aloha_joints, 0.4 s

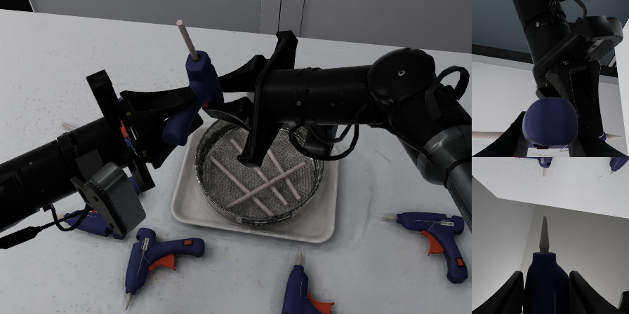R joints 22 109 -90 69 53 80, 394 41 264, 22 87 -45, -97 12 -23, 29. L joints -16 83 -38 44 -56 41, 337 66 302, 61 -79 8, -6 -14 -99, 28. Camera 4 -47 718, 56 10 -82, 17 -98 0
[-0.277, 1.457, -0.665, 0.771, -0.973, 0.717, 0.27, 0.383, 1.902, -1.571, 1.203, 0.929, 1.392, 0.28]

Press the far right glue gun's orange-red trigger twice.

[-0.278, 1.457, -0.665, 0.773, -0.969, 0.721, 0.68, 0.384, 1.908, -1.577, 1.208, 0.943, 1.397, 0.00]
